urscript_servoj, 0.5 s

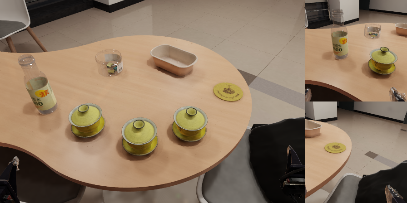R joints 5 1 0 -4 11 -2, 246 -318 151, 99 -11 -12, -10 -99 5, 88. L joints -4 2 2 -5 1 2, 243 287 156, 99 -6 -13, -7 -100 -2, 88. Camera 9 -11 510, 74 -1 -67, -3 -100 -2
servoj([0.0880, 0.0099, 0.0039, -0.0721, 0.1854, -0.0322]) # right
rq_move(0) # right
servoj([-0.0685, 0.0330, 0.0304, -0.0959, 0.0111, 0.0324]) # left
rq_move(0) # left

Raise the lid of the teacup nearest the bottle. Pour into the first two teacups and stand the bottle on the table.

servoj([0.5703, 0.6540, 0.1461, 0.2800, 0.4903, 0.0151]) # right
servoj([-0.0071, 0.9562, 0.0854, 0.7350, 0.0416, 0.0286]) # left
